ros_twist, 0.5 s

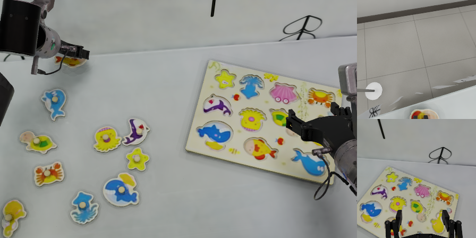R 461 -216 153, 80 14 -59, 18 -98 1, 71. L 654 255 53, 45 -8 -89, -16 -99 1, 11. Camera 115 21 847, 44 0 -90, 0 -100 0

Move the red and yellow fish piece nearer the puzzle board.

right_twist: {linear: {x: 0.000, y: 0.000, z: 0.000}, angular: {x: 0.00, y: 0.00, z: 0.00}}
right_gripper: {position: 0.071}
left_twist: {linear: {x: -0.040, y: -0.040, z: 0.002}, angular: {x: 0.01, y: 0.00, z: -0.26}}
left_gripper: {position: 0.000}
